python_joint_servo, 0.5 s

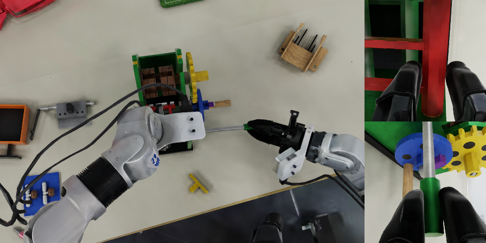R joints -6 -62 2 -1 -1 -41 29, 281 -149 111, 58 77 -27, 50 -7 86, 13. L joints -115 43 -91 4 -44 49 -56, 307 23 116, 7 -21 -98, -99 14 -10, 15. Camera 149 32 835, 24 -7 -97, -27 -96 0
right.servo_j([-0.112, -1.081, 0.030, -0.013, -0.020, -0.716, 0.513])
right.gripper.move(0.013)
left.servo_j([-2.001, 0.756, -1.594, 0.065, -0.774, 0.860, -0.973])
left.gripper.move(0.015)

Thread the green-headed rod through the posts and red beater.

right.servo_j([-0.154, -1.066, 0.059, 0.025, -0.012, -0.750, 0.525])
right.gripper.move(0.000)
left.gripper.move(0.000)
